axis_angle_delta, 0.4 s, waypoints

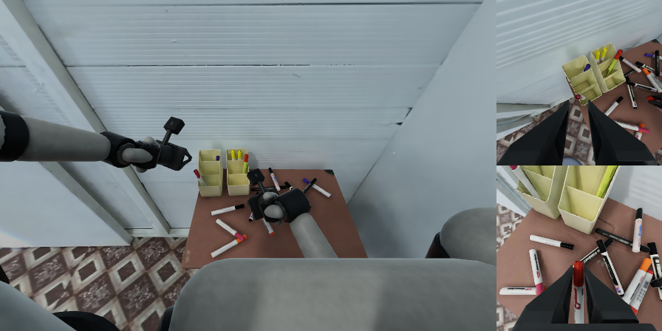R 428 34 91, 52 33 -79, 49 -87 -3, 18. L 519 269 225, 64 -30 -71, -43 -90 -1, 29. Base. Camera 63 58 654, 70 0 -72, 0 -100 0

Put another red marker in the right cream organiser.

right position: 7.4 4.4 9.6; rotation: 0.57 -0.80 0.18 25.3; gripper: 0.0
left position: 0.0 0.0 0.0; rotation: 0.51 -0.68 0.53 0.1; gripper: 3.0
base: 0.0 0.0 0.0
